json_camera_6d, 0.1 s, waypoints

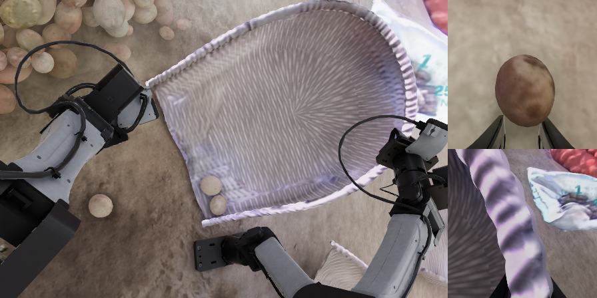R 397 -31 779, 20 -65 73, 93 37 7, 21. L -230 -59 718, -8 -6 100, 34 94 9, 25. Camera 721, 58 -14 -80
{"right": {"position": [0.397, -0.031, 0.779], "rotation": [0.315, -0.665, -0.677, 0.928, 0.366, 0.072], "gripper": 0.021}, "left": {"position": [-0.230, -0.059, 0.718], "rotation": [0.937, -0.346, 0.049, 0.341, 0.936, 0.086], "gripper": 0.025}}

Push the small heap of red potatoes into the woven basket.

{"right": {"position": [0.390, -0.026, 0.767], "rotation": [0.303, -0.673, -0.675, 0.933, 0.354, 0.066], "gripper": 0.000}, "left": {"position": [-0.234, -0.057, 0.716], "rotation": [0.929, -0.364, 0.069, 0.357, 0.930, 0.089], "gripper": 0.024}}
